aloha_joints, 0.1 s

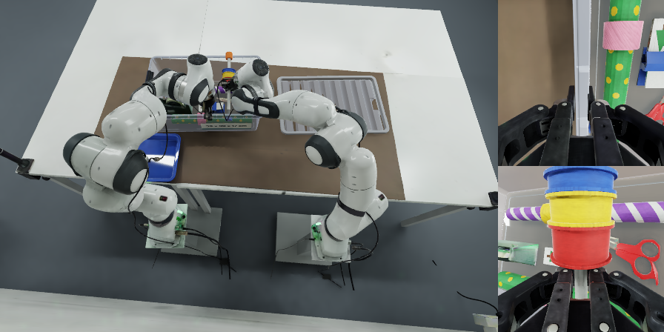R joints 37 29 5 -93 8 156 29, 604 148 154, 35 46 -82, 20 -89 -41, 16. L joints -10 -14 -17 -132 -5 119 -115, 429 218 164, -2 0 -100, 100 9 -2, 16. Camera -240 -4 1171, 39 2 -92, 7 -100 1
[-0.176, -0.252, -0.295, -2.309, -0.093, 2.073, -2.016, 0.18, 0.641, 0.506, 0.079, -1.619, 0.131, 2.727, 0.498, 0.19]

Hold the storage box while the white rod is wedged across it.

[-0.164, -0.202, -0.290, -2.295, -0.075, 2.123, -2.005, 0.00, 0.657, 0.445, 0.085, -1.725, 0.133, 2.741, 0.515, 0.00]
